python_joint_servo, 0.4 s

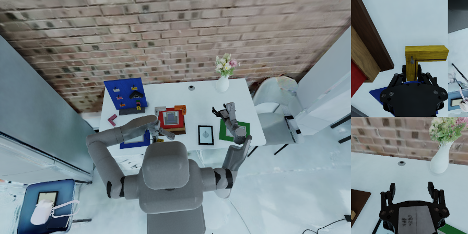R joints -5 14 32 -124 3 49 44, 465 -343 220, 94 21 -28, 22 -98 1, 70. L joints -74 33 94 -104 3 55 -75, 352 86 22, 0 0 -100, -97 26 0, 22. Camera -121 -28 1220, 47 -2 -88, -7 -100 -1
right.servo_j([-0.080, 0.241, 0.556, -2.170, 0.053, 0.853, 0.769])
right.gripper.move(0.070)
left.servo_j([-1.294, 0.570, 1.648, -1.807, 0.054, 0.963, -1.302])
left.gripper.move(0.022)

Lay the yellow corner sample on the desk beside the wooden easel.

left.servo_j([-1.311, 0.563, 1.693, -1.796, -0.010, 0.959, -1.231])
left.gripper.move(0.000)
